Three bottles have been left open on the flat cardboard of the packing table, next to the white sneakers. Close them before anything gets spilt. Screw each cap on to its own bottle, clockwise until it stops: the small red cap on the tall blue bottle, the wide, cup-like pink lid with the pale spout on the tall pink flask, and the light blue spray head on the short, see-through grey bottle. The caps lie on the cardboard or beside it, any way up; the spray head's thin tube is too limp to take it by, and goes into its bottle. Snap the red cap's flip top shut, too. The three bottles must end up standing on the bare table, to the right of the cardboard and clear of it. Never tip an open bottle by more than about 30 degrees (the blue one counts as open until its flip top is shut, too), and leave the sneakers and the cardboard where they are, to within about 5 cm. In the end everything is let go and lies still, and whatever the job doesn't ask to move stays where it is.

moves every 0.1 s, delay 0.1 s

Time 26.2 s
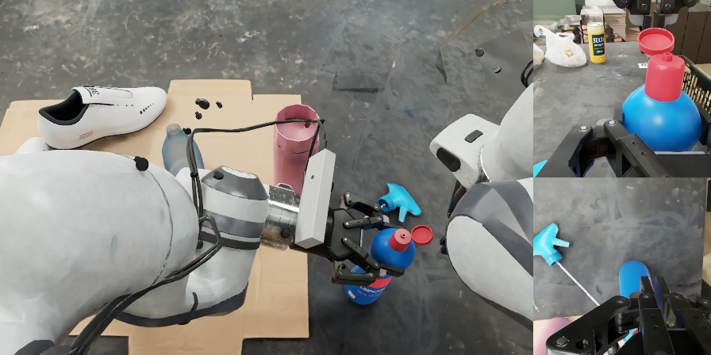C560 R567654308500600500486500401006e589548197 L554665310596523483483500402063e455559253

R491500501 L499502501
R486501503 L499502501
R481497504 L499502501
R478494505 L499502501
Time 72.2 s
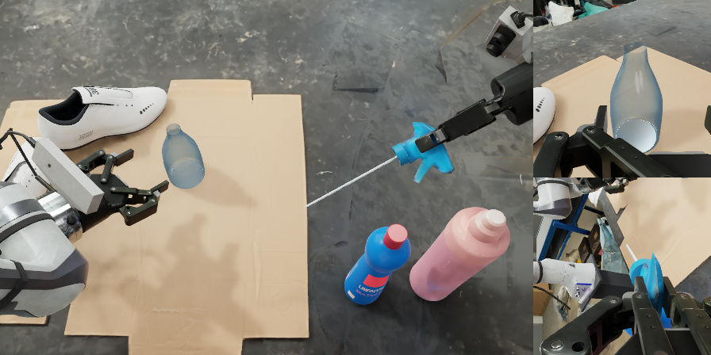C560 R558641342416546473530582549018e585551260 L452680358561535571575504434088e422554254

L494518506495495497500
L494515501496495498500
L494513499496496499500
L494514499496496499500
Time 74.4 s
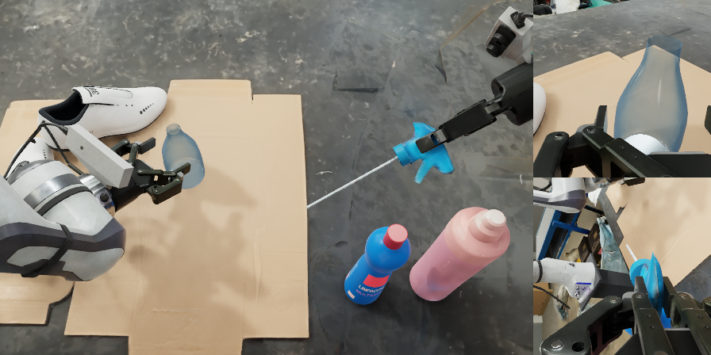C560 R558641342416547473530582549018e585551260 L460687371559535573578498438088e423563265

L511515516
L505509509501501503500
L502505504501501503500
L502503501501501503500
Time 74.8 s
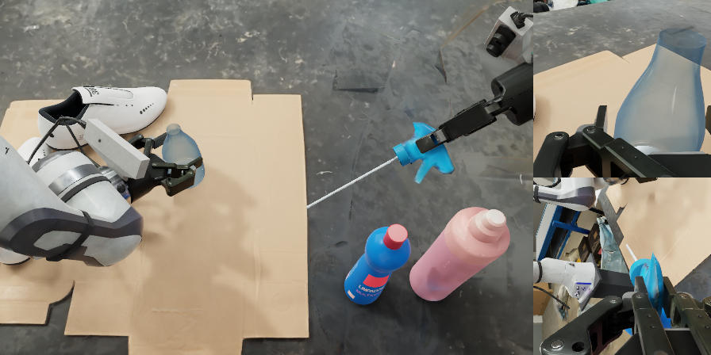C560 R558641342416547473530582549018e585551260 L463691376559536572578498438088e424567270

L502503500501501502460
L502503500501501502460
L502503500501501502460
L501503500501501501460
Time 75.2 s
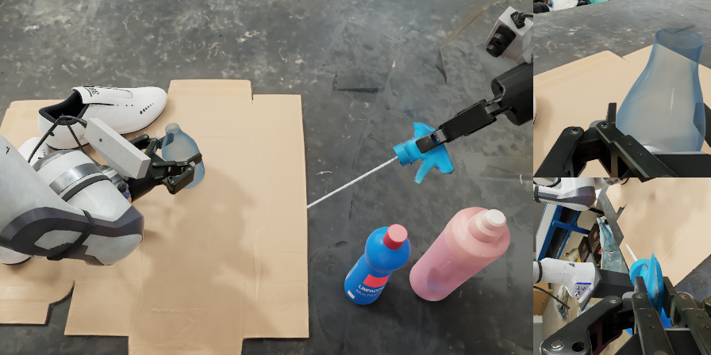C560 R558641342416547473530582549018e585551260 L464691376559536572578499437069e424567271

L500503500500501501460
L500503500500500500460
R498494503504498500490 L500497500500500500460
R495487506508496500490 L500491500
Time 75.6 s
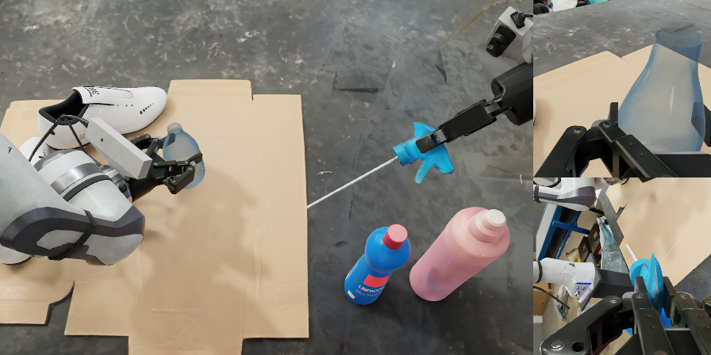C560 R558641342416547473530582549018e585551260 L464691376559536572578500437069e425567271

R493480507521488500490 L500481500
R491474506533481500490 L500472499
R490471504545473500490 L506466498
R490470504553468500490 L513463497
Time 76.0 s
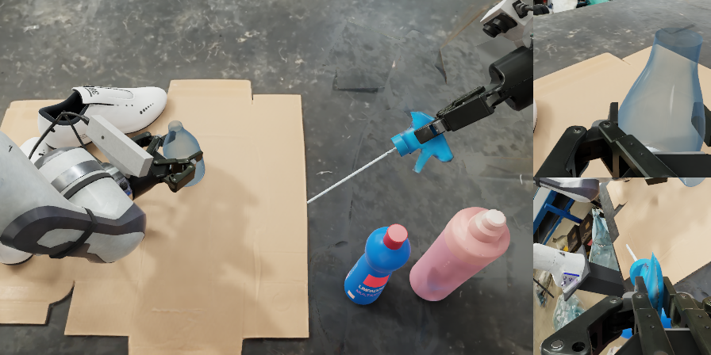C560 R556635345420553472519567572018e584550257 L464689377559536572577501437069e426566270

R490471503557462500490 L533463494499502499490
R490472503557459500490 L550466491499504498490
R491473503556455500490 L568470489499506498490
R491475504554453499490 L579474489498507498490
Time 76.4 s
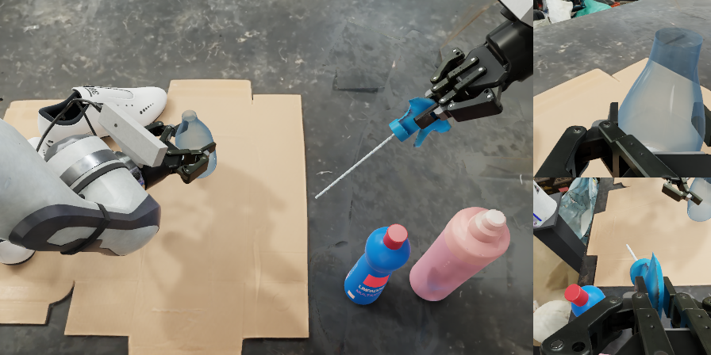C560 R554628346429566475488523596018e583547250 L474683377561536571576502435069e429564267

R492476505552450498490 L584478489498508498490
R492476505550448497490 L585481491499508499490
R491476506547445497490 L584485492499508498490
R491476506544443496490 L583491493499508498490
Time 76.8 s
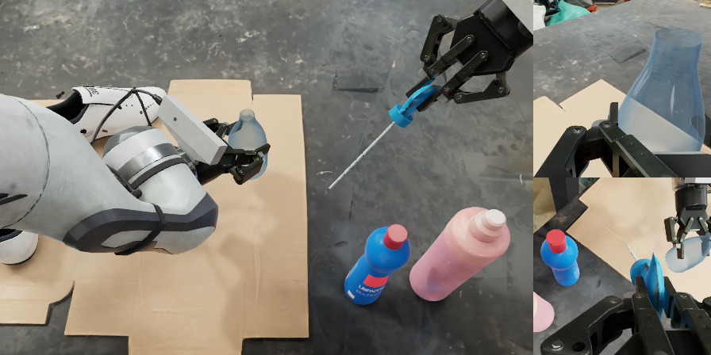C560 R551620347445581480435472570018e582545243 L504677372568537564568501427069e438563266

R492477508541441495490 L580498495499507499490
R492477509539440494490 L578504497499507499490
R491478511536438494490 L572508498500506499490
R491478511534437493490 L566510500501506499490
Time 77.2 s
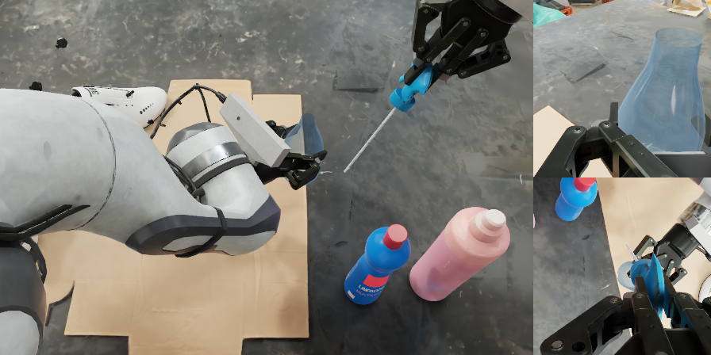C560 R549613349461591485408461505018e581545240 L530677368573537557561500421069e446567267

R491480513530435492490 L556513501501504499490
R491482515528434491490 L548514503501503499490
R492490518524432490490 L535517504
R492497522521431489490 L525519506
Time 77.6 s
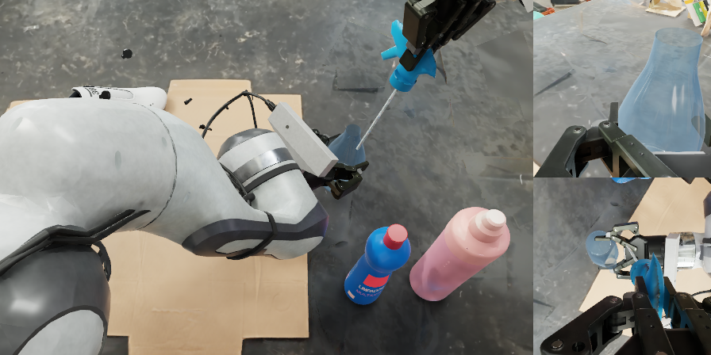C560 R548607352478597491426478436018e579545241 L546682365576537553557499418069e453573271

R494508522517432488490 L513523508
R495517523514432487490 L504525509
R496525519509443489490 L500521510
R497530515506454491490 L498516510
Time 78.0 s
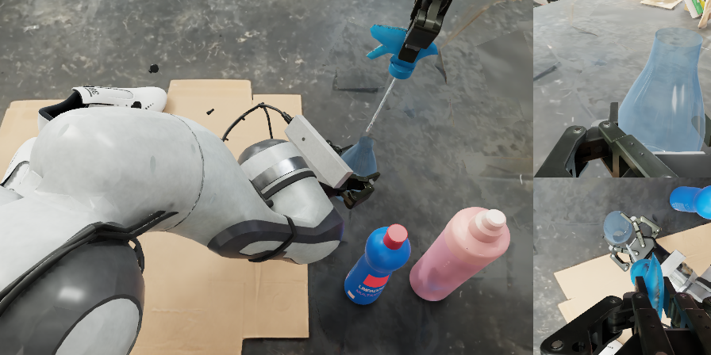C560 R547610357495600498482497402018e577545243 L550691364576538553557499418069e456579274

R498532510503471495490 L499506510
R498534505502483497490 L500501509
R499525501502491499490 L499501507
R498516499502494500490 L499501506
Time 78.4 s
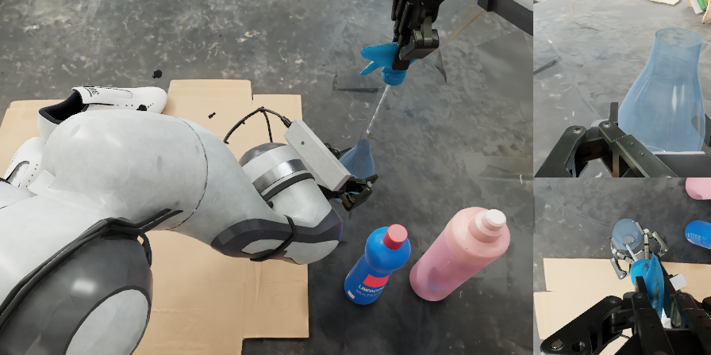C560 R547617360500600499503499400018e575546245 L550692365576537553557499418069e456581276

R498508498501496500490 L499501506
R498504498501496500490 L498501506
R498503498501496500490 L498501506
R498503498501496500490 L499501504
